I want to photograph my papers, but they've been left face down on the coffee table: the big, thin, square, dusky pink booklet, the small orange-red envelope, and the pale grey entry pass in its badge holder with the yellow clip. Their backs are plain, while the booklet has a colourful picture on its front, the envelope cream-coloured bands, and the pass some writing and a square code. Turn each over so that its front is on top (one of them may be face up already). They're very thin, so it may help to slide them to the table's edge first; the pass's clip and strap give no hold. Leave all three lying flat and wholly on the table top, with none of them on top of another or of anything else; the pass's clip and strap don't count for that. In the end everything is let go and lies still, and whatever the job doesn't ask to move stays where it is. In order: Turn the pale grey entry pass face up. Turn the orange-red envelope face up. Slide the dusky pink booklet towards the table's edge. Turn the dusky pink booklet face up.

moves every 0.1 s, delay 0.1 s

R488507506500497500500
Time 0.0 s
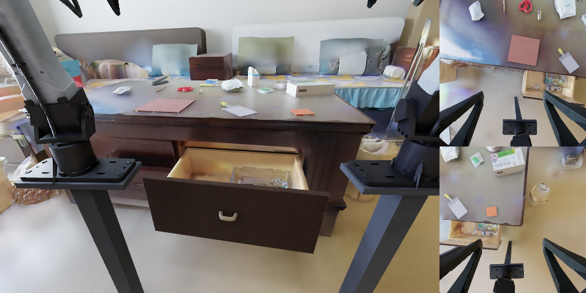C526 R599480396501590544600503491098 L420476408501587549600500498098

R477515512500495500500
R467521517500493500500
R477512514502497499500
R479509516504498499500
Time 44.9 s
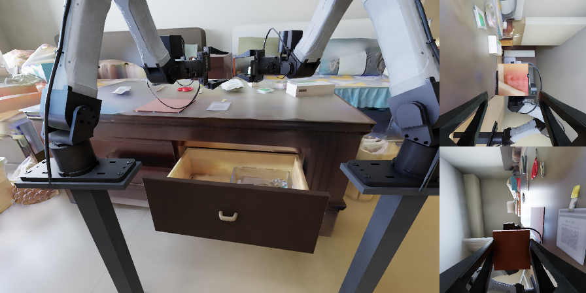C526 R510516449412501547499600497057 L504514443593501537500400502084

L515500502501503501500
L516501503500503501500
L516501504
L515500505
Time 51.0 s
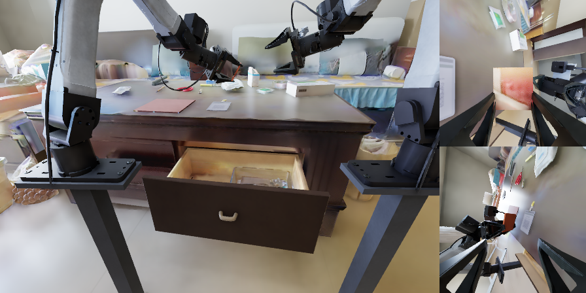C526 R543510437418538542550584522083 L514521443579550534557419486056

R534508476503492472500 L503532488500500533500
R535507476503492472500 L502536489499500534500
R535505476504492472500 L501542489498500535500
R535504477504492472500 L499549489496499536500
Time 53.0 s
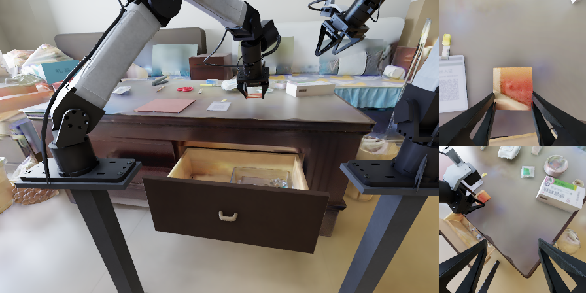C526 R580506424467581549585502553083 L527541438515589543597495475056

R505505490496501498500 L487538492495498509500
R504505491496501499500 L487536492495499508500
R503505491495501500500 L488534492495499508500
R502506491495501501500 L488533492495499508500
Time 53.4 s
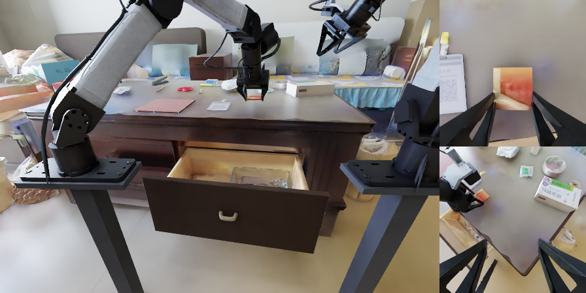C526 R580506424469581549585500553083 L527542438515589543597496475056

R502506492495501501500 L488532492495498508500
R502506492495502501500 L488532492495498508500
R501505493496501501500 L488530492495499507500
R501504495497501501500 L491520493496499505500
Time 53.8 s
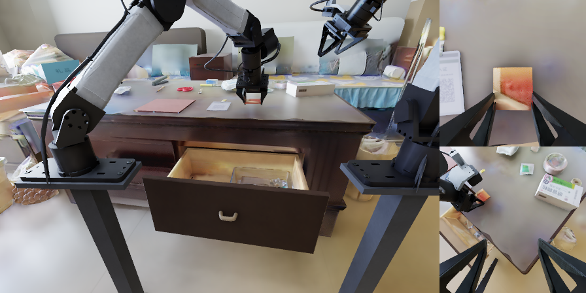C526 R581506423469582547585501553083 L525548437511591541597500475056

R501503497 L495507496498499502500
R500502498 L498500498
R499502499 L498500498
L498500498
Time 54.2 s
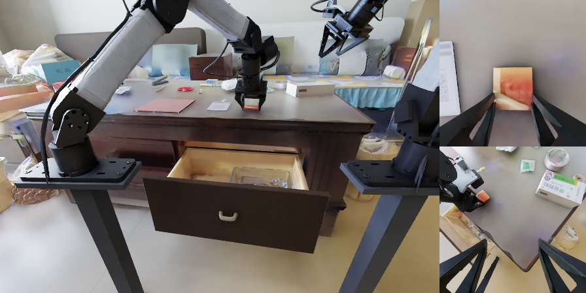C526 R581507422469583546585502552083 L524550437509591540597501475056

L498500498
L498500498
L498500498
L498500499
L498500499
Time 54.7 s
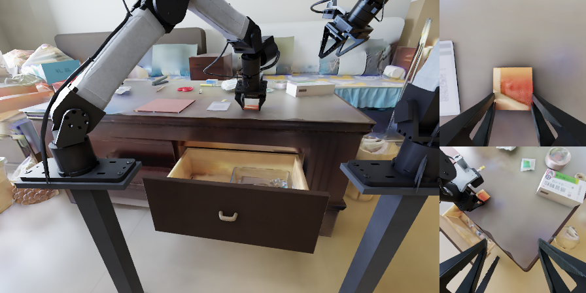C526 R581507422469583546585503552083 L524550436509591540597501476056

L498500499
hold
L499500499500500501525
L499500499500500501525
L500500499499500500515
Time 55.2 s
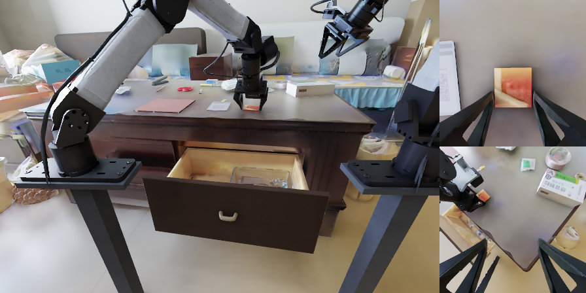C526 R581507422469583546585503552083 L524550437508591541597501477080

hold
hold
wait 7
L501488499
L501477500
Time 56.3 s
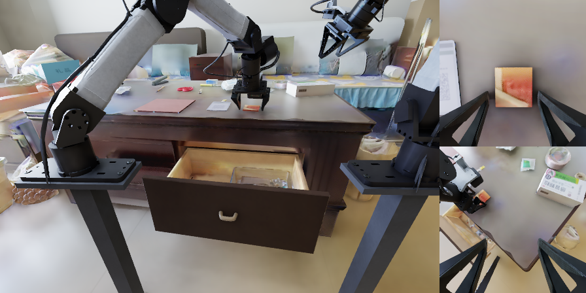C526 R581507422469583546585503552083 L524550436508592539597502477080

L501465502
L504457506503500498500
L492459514504504496500
L480464521505508494500
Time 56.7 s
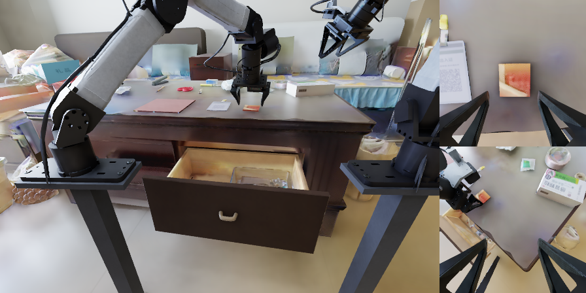C526 R581507422469583546585503552083 L524543435507593537597503476080

L473468523505510494500
L467465532507511492500
L473462539510513488500
L475464539511516487500
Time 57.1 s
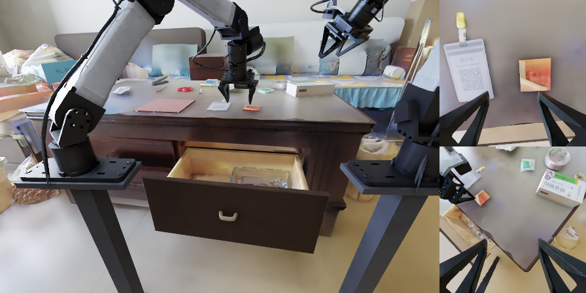C526 R581507422469583546585503552083 L510543438508595530595502469080

L488466532511514488500
L488467532512514488505
L486467533512515488505
L479467534512517488500
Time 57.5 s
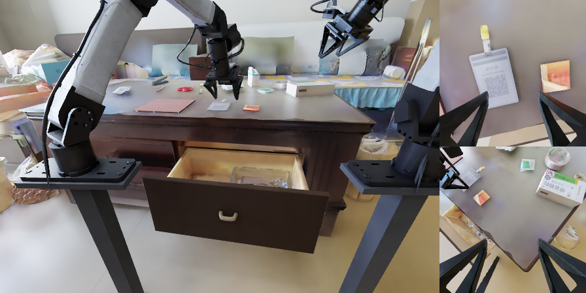C526 R581507422469583546585503552083 L501542444516595528591497459084

L484466533513513489500
L481466534513513489500
L481466533513515489500
L478465534513517488500
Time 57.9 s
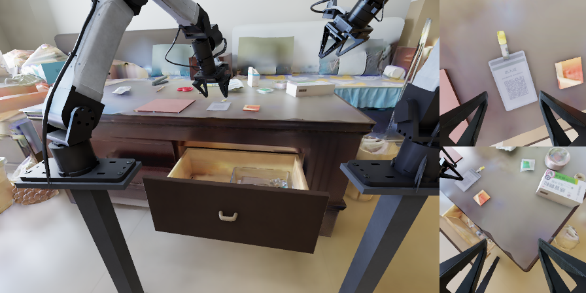C526 R581507422469583546585503552083 L490541451525593525586490449085

L483466531513514490500
L480465533514514490500
L481465534514516490500
L477465535513517490500
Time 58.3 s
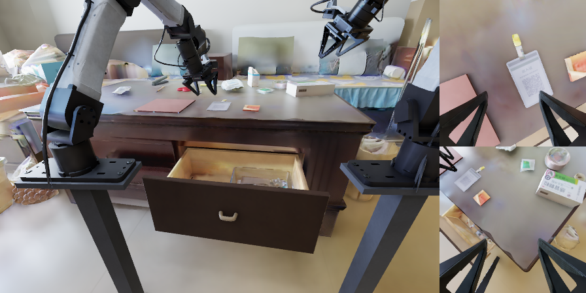C526 R581507422469583546585503552083 L482538456533591525580487442085

L481472530511514492500
L477484527508514494505
L476494524505516494505
L474496525505516494500
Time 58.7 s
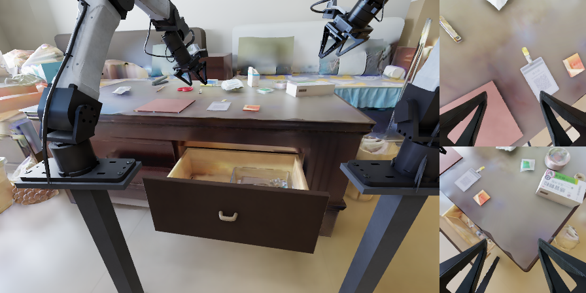C526 R581507422469583546585503552083 L473532465541587526573486433089

L478494521505514494500
L484499518505511495500
L494503517505509496500
L499507516505508497500
